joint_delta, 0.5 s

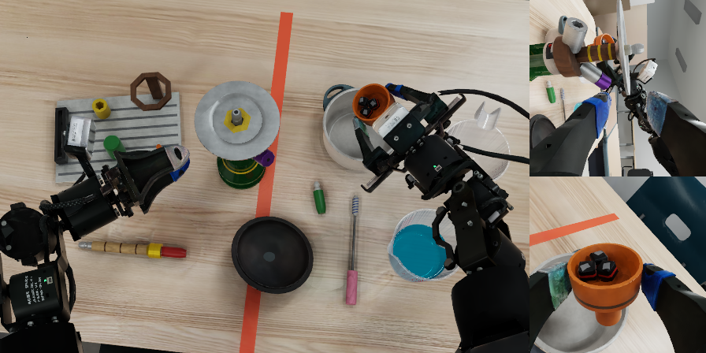R joints 31 25 -35 38 -6 24 31, 428 -130 118, 72 61 -33, 69 -61 39, 52. L joints 0 -4 -23 77 -89 -21 76, 304 95 179, 60 -80 -5, -9 -12 99, 30. Camera 58 -32 897, 31 4 -95, 12 -99 0

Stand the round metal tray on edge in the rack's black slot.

R500500500500500500500485 L452524446436498545550499
